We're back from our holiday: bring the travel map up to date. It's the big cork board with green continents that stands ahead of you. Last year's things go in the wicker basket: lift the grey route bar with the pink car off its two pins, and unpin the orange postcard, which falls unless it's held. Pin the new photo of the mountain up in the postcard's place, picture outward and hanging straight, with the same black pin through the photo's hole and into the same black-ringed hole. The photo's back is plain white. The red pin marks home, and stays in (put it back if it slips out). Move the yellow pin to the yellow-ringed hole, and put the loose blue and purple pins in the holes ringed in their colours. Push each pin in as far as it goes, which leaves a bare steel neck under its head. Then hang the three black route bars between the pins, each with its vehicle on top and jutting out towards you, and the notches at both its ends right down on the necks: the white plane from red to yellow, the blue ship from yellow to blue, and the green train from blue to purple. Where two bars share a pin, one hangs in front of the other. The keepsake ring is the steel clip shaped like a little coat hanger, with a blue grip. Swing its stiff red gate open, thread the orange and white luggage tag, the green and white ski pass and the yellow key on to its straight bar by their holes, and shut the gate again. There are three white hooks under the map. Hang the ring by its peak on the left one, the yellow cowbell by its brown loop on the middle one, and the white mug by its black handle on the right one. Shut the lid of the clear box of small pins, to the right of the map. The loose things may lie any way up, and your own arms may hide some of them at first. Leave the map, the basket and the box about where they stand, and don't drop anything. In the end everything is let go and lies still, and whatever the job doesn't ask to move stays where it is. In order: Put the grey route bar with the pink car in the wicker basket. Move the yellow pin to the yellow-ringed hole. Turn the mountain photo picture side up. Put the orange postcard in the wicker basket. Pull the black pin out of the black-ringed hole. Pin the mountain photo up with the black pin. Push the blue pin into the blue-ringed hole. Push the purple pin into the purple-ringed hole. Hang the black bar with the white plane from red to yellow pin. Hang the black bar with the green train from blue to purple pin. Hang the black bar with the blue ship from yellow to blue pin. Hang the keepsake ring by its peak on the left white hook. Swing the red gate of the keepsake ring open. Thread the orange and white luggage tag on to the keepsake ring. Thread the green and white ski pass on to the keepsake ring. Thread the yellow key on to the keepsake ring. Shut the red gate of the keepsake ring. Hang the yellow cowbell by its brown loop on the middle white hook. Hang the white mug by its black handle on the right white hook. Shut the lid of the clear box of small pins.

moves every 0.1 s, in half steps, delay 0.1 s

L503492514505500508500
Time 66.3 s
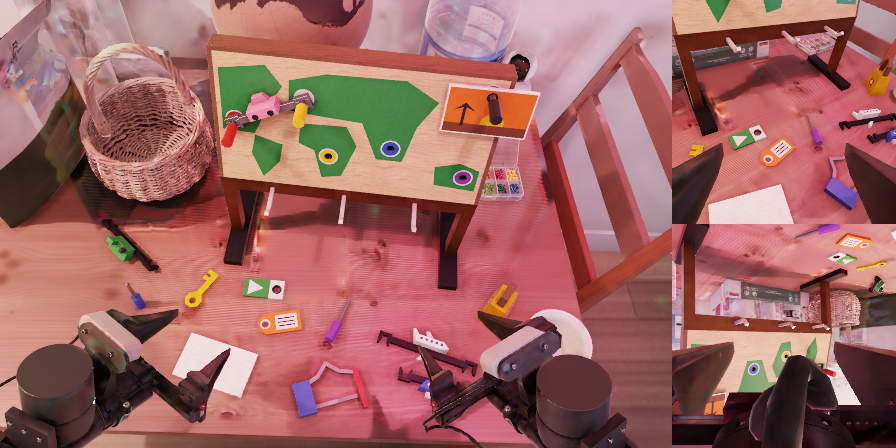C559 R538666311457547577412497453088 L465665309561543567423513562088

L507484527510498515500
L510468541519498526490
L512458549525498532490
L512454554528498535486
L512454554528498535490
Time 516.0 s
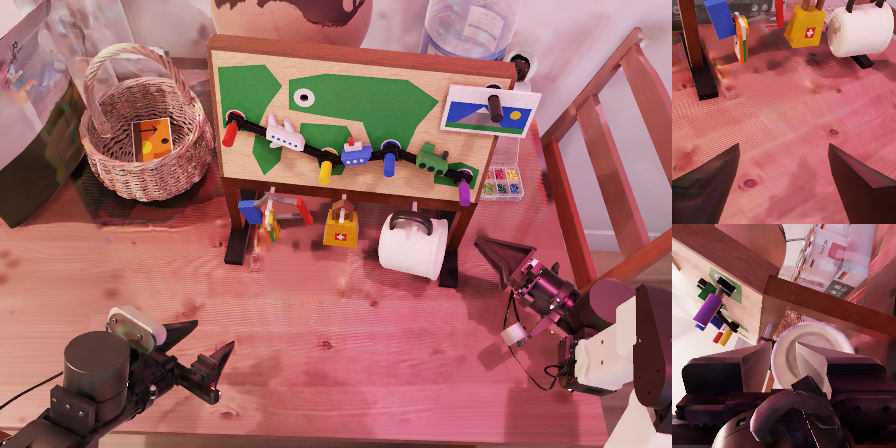C559 R558678357427493568513596524021 L466681314557552564419522554064

R535514531466528533500
R532514531466528533500
R531516533466528533500
R530514532468526534500
R530514532468526534505
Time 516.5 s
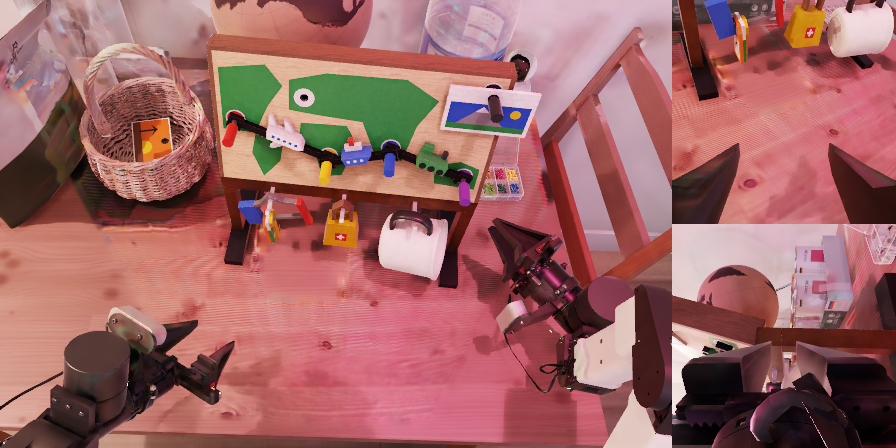C559 R566679364444493582493600504021 L466681314557552564419522554064

R528514531466526533505
R527516533466526533500
R527520533466528533500
R527522533466528533500
R527520533466528533500
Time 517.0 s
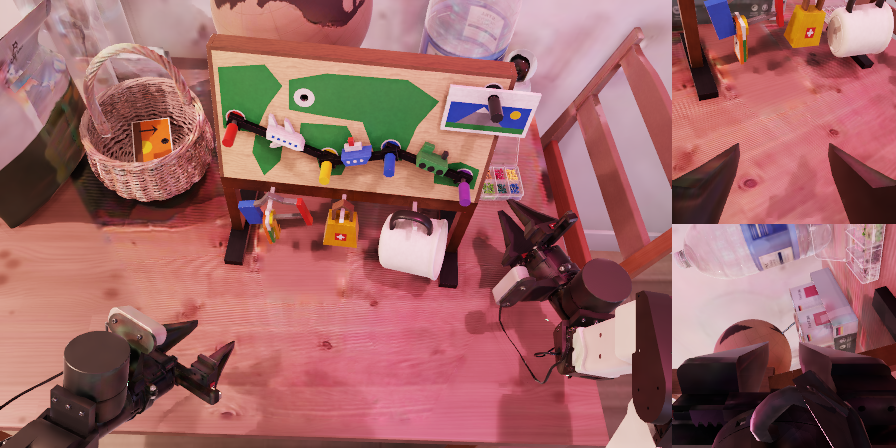C559 R572680372462500592469594488026 L466681314557552564419522554064

R525522532469526532500
R525522532469526532500
R525522532467528531500
R523522531467528531500
R523526531468528534500
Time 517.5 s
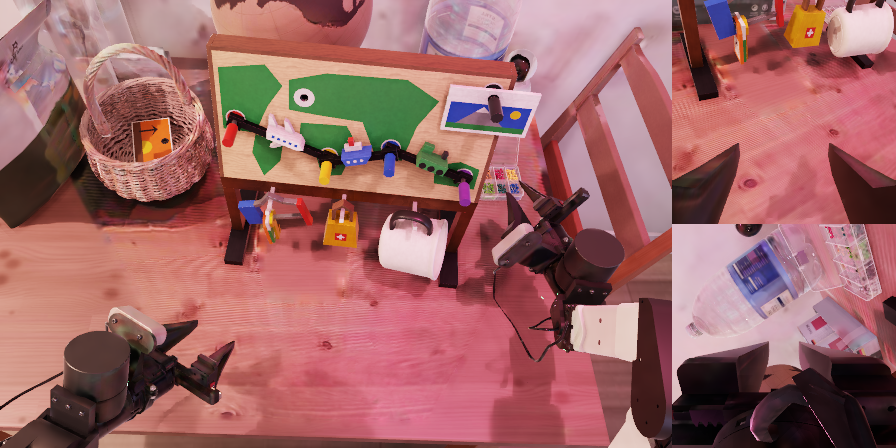C559 R577681379478510597448583479026 L466681314557552564419522554064

R523528531468526534500
R523526531469526532500
R522530530467528531500
R521534531465528530505
R521534531467528531505
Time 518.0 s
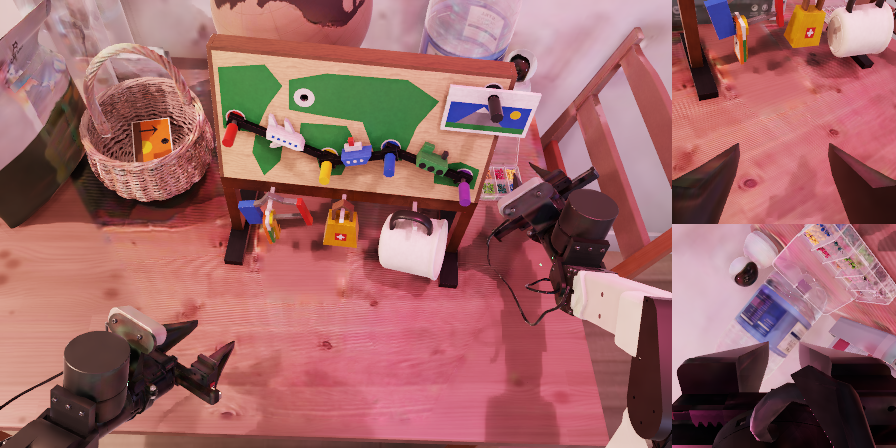C559 R582683388494528596424561478026 L466681314557552564419522554064

R522536530467526531500
R520536529467526531500
R519536530467528531500
R519538530467528531500
R519542530467526531500
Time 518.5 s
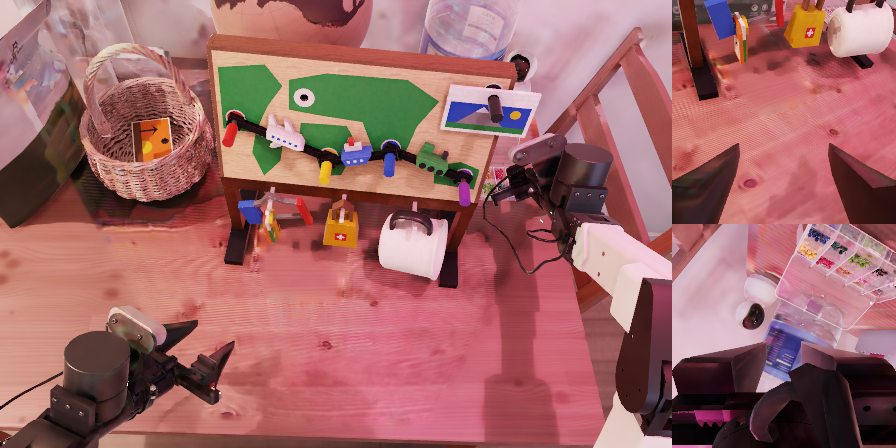C559 R586685398504546589409538484030 L466681314557552564419522554064

R521542531467526531500
R522544532466526529500
R522546530467526527500
R519546523471524525500
R516546519474520519500
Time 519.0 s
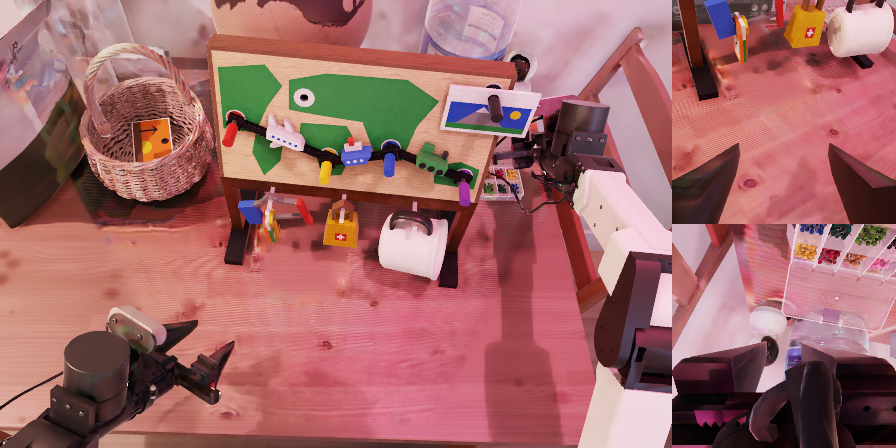C559 R589690408506563577401515496030 L466681314557552564419522554064

R510536506481512512500
R508536502487508506500
R506534506491506504500
R505534508491504504500
R504532505492504502500
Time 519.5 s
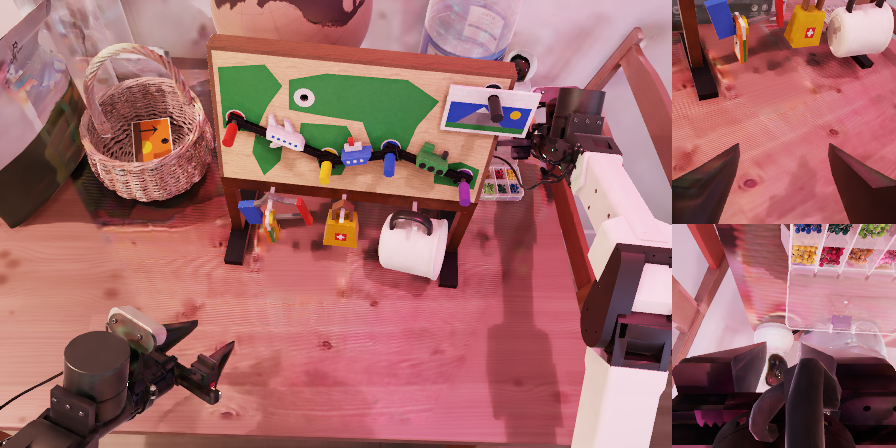C559 R590694412506569572400507502030 L466681314557552564419522554064

R505530503493502500500
R503530502493502500500
R503530502493502500500
R502530504493502500500
R502528501495502501500
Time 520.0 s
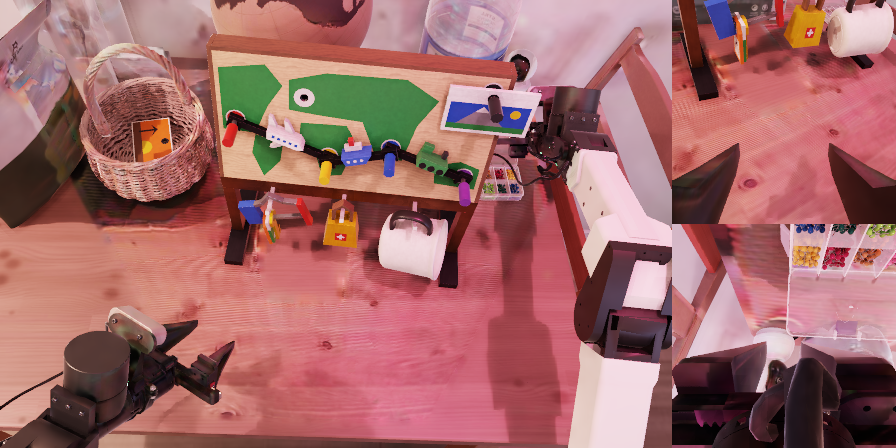C559 R591697415506570571400506503030 L466681314557552564419522554064

R503524495494502499500
R501518494
R501520494
R501518494
R501518494
R501518494
R501518494
R501518494
R500516496
R499512497
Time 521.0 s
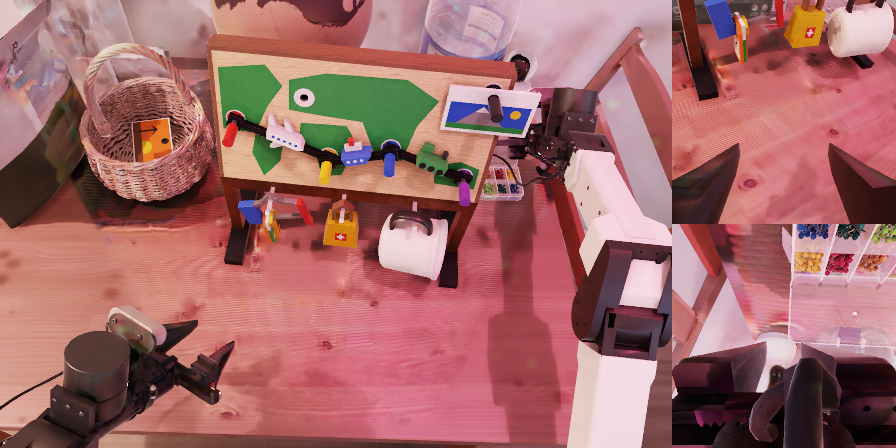C559 R591699415507571570400507503030 L466681314557552564419522554064

R499506497
hold
hold
hold
hold
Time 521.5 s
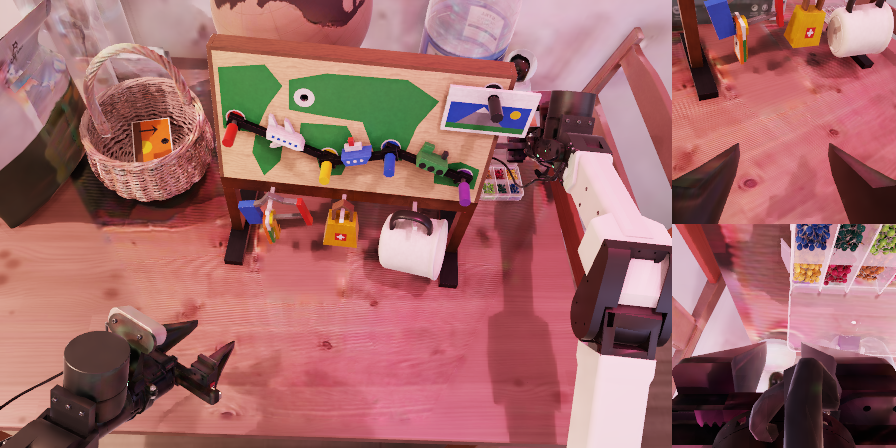C559 R591700414507572569400507503030 L466681314557552564419522554064

hold
R499496502
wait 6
R501506503501500503500
R502512508500500504500
R500512507
R502516504
R501516505499500506500
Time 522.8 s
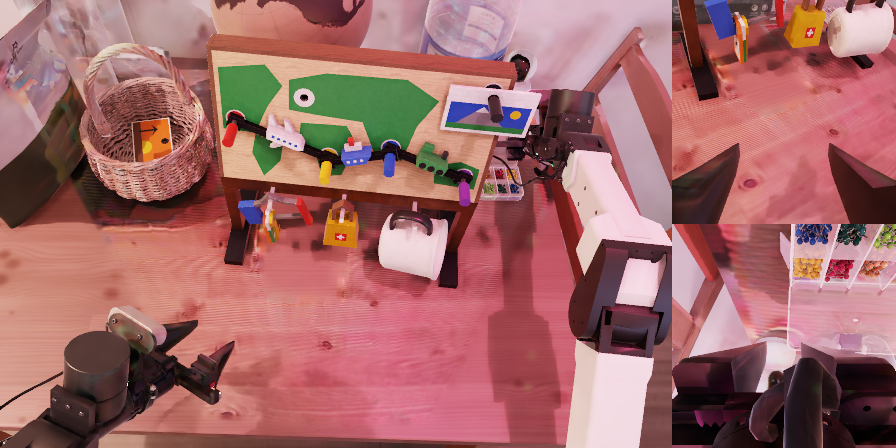C559 R591701416507571570400506503030 L466681314557552564419522554064

R501516505
R502518504
R501518505497500505500
R501516505
R503514499
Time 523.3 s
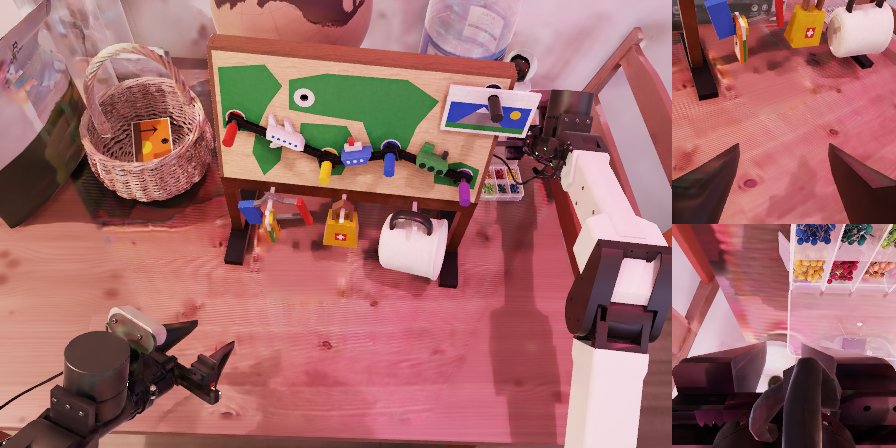C559 R591703417505572569400504503030 L466681314557552564419522554064

R501510498
R501506498
R501506498
R501506498
R501506498
R501506498
R501506498
R500506500
R500506500
R501504498
hold
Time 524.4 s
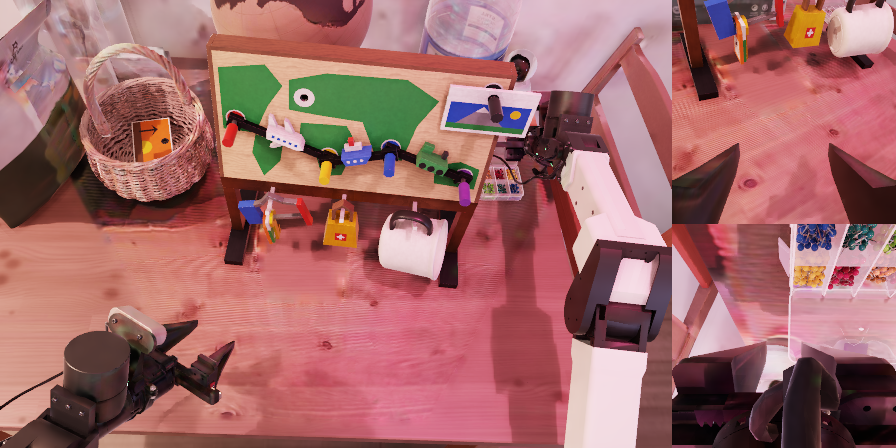C559 R591704417504573569400503503030 L466681314557552564419522554064

R500502500502500501469
R500502500502500501469
R500496500502500501483
R502492501
R502492501
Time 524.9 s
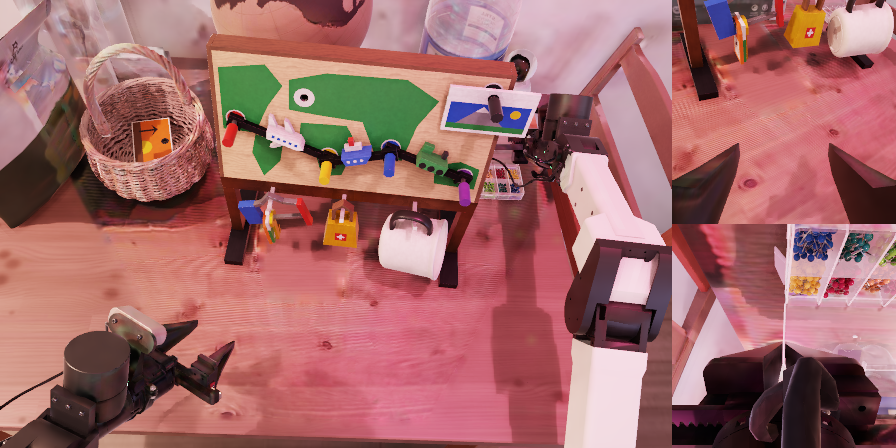C559 R591706417504573568400503503002 L466681314557552564419522554064

R502492501
R502492501
R502492501
R502492501
R502492501
R502494501
R502492501
R501492503
R502492501
R502492501
R502494501
R502494501
R501492503
R501492503
R502494501
R501494503
R501494503
R501494503
R501492503
R501494503
R502494501
R501494503
R502494504
R501494503
R502494501
R502494501
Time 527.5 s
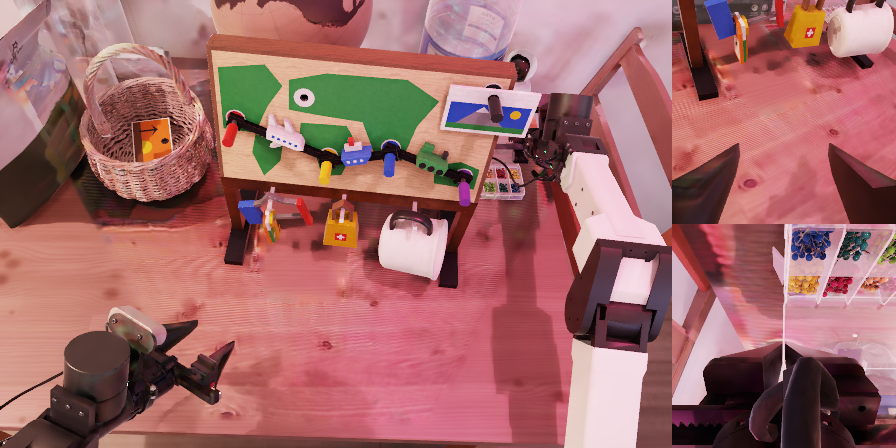C559 R591705417503573568400502503002 L466681314557552564419522554064

R502492501507502500498
R501492498513502498498
R501490498519500500498
R501488498522500499498
R501486498524500498498
R501486498524500498498
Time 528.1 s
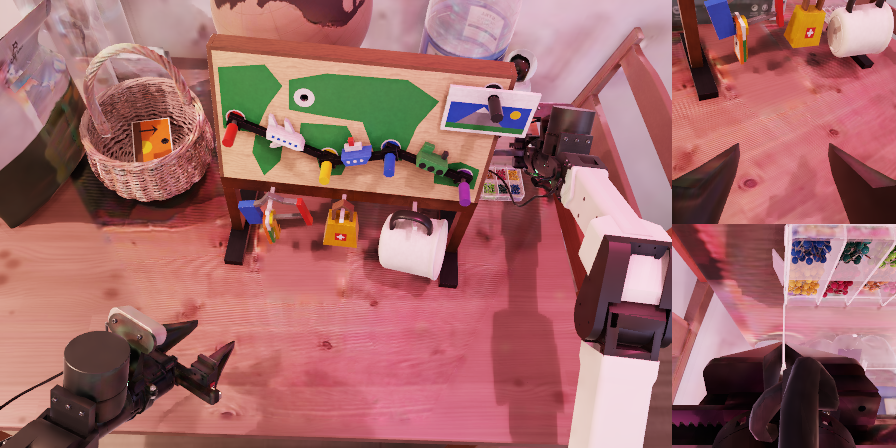C559 R591705416504566575400501504002 L466681314557552564419522554064

R501486498524498498498
R501486498524498498498
R501486498526500499498
R502486497526500499498
R500486496528500500498
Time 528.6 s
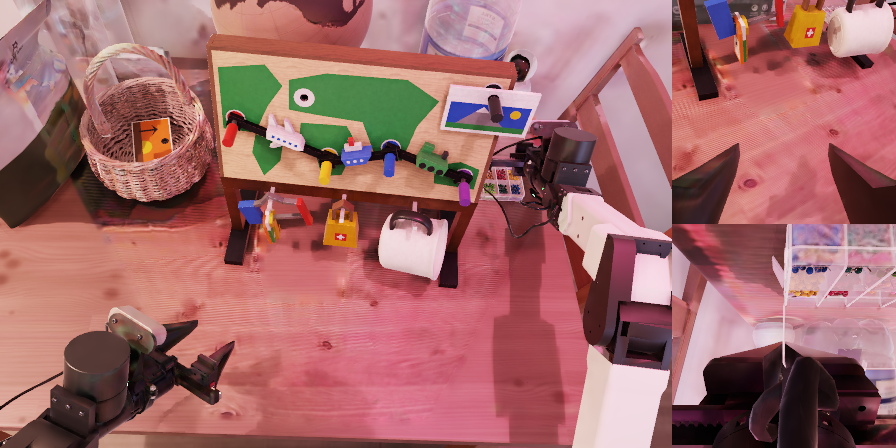C559 R591703415504550587400501503002 L466681314557552564419522554064

R501486494528500500498
R501486494528500500498
R501486494528500500498
R501486494528500500498
R501488494529500502498
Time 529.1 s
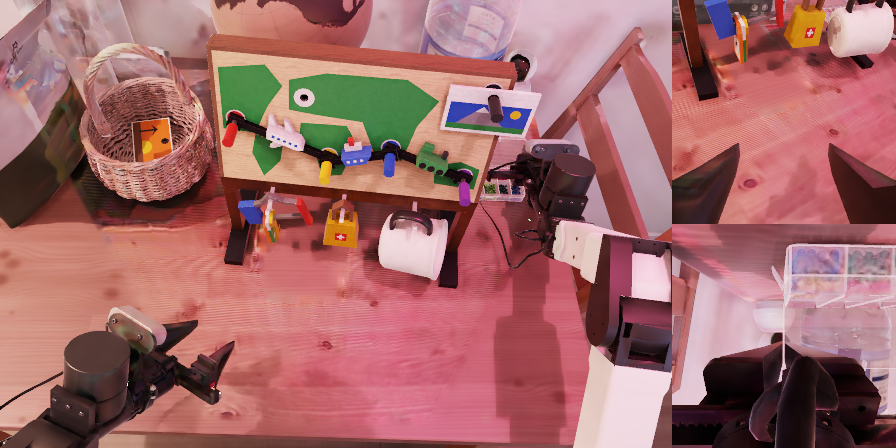C559 R591702414504533594400500504002 L466681314557552564419522554064

R500488493531500500498
R501488491531500500498
R501488491529500502498
R501488491528500500498
R501488491525500501498
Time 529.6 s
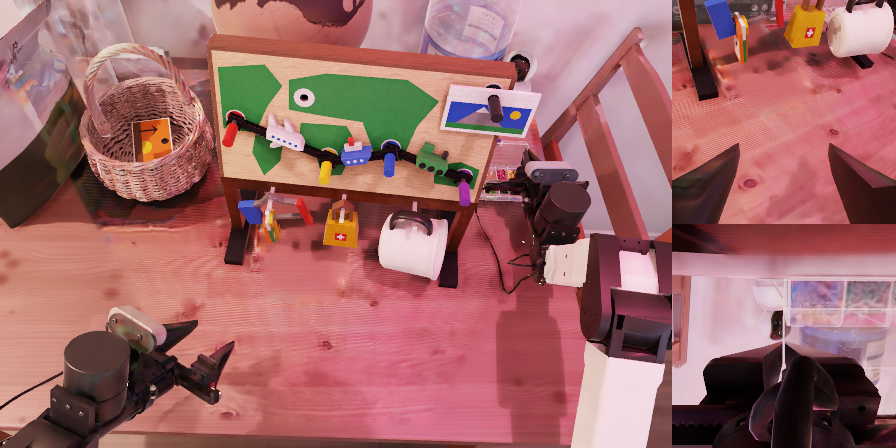C559 R591701412504511599400500504002 L466681314557552564419522554064

R501490494523500500498
R500492496514500499514
R501494498507500500512
R500494500504500500508
hold
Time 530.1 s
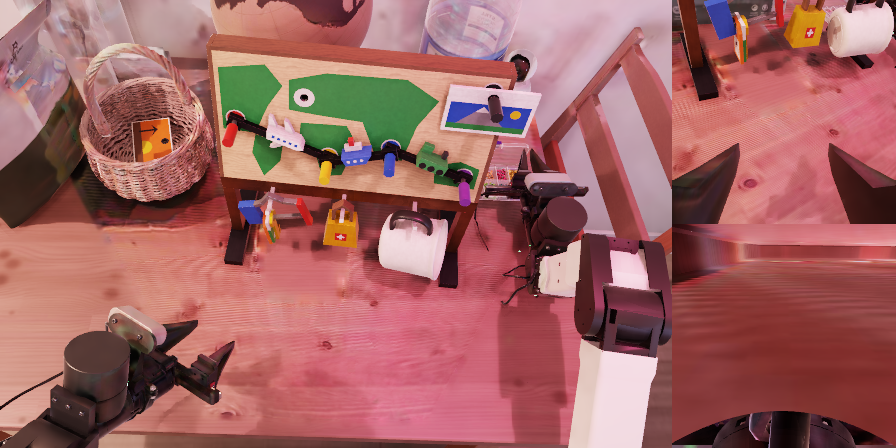C559 R591699412504499600400499504012 L466681314557552564419522554064

hold
R501504498
R501504498
hold
R500504500
R498504499
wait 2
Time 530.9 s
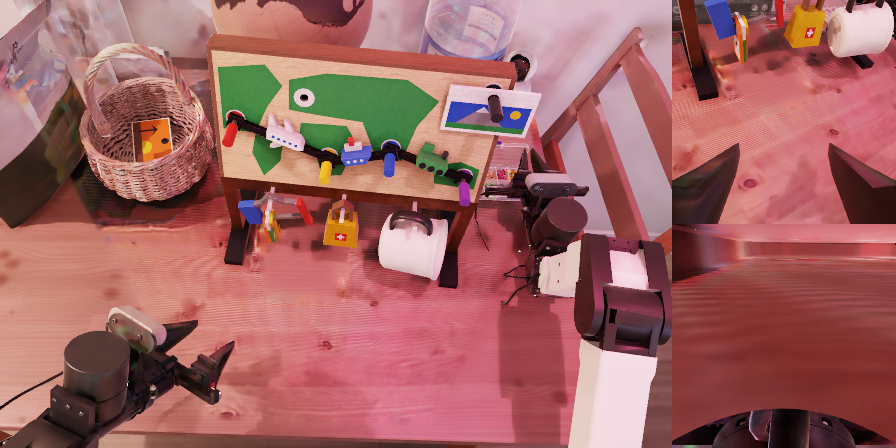C559 R591699412504498600400499504012 L466681314557552564419522554064

hold
R500502488
R499502478
R499496474
R502486473
R503482480498500499500
R500482488496500500500
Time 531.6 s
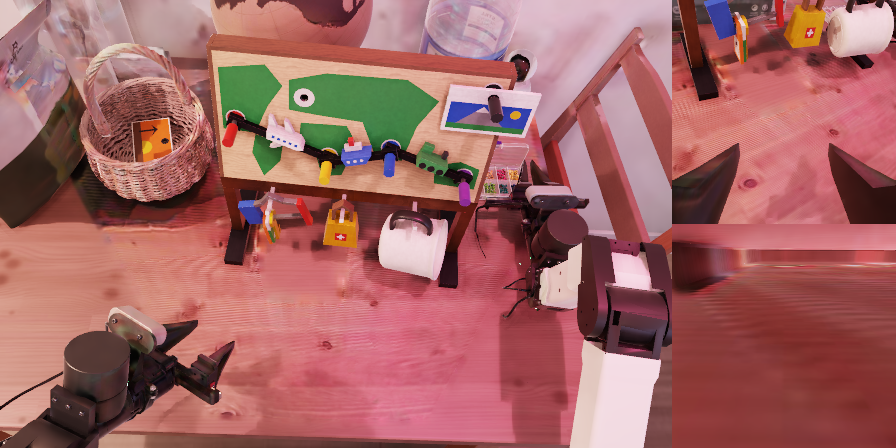C559 R591701406504500600400499504012 L466681314557552564419522554064

R495476497488500500500
R493478500479500499500
R493478503477500500500
R493482503475500499500
R495486501475500499500
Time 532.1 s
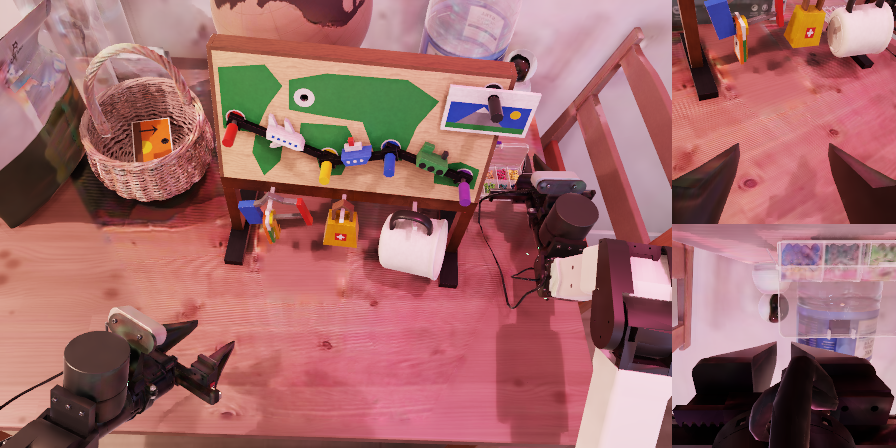C559 R590696405503512599400498503012 L466681314557552564419522554064

R495482501476500497500
R495482501476500497500
R495482501478502498500
R493482500478502498500
R493482500478500498500
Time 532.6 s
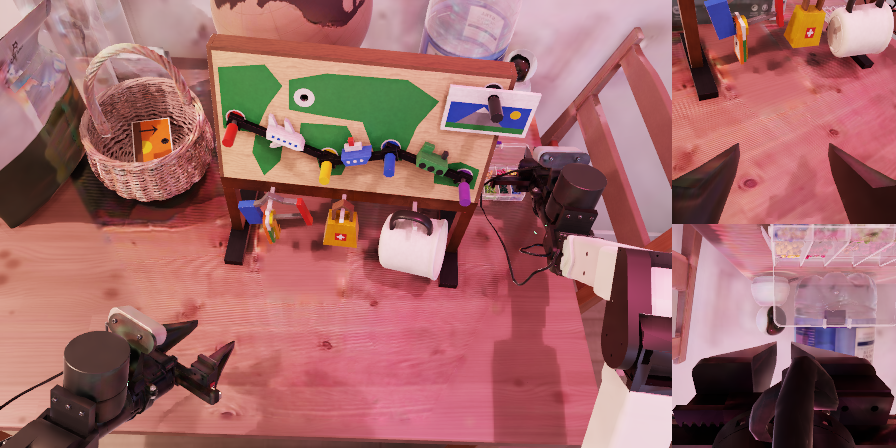C559 R589692405503530595400499504012 L466681314557552564419522554064

R496482500480500497500
R496484500482500499500
R498490499489500498500
R498494499
R500494500
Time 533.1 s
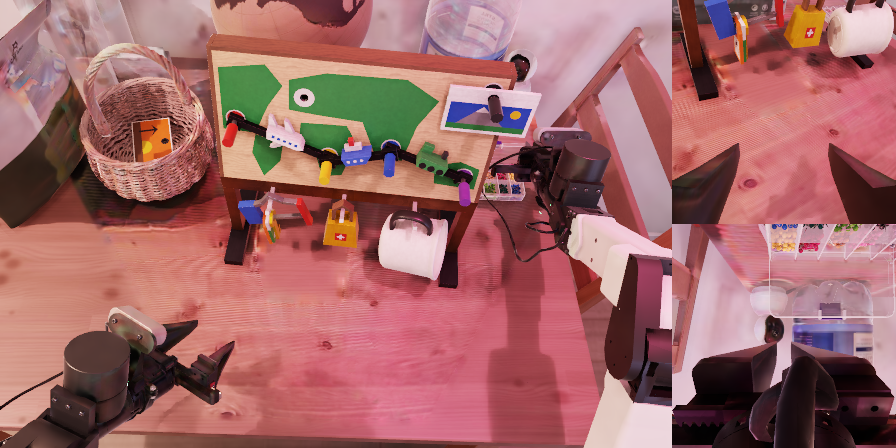C559 R588690405503542591400500504012 L466681314557552564419522554064

R500492500
R500492500
R500490500
R500490500
R500492500
R500492500
R500490500
R500490500
R500492500
R500492500
R500490500
R500490500
R500490500
R500490500
R500492500
R499494502
hold
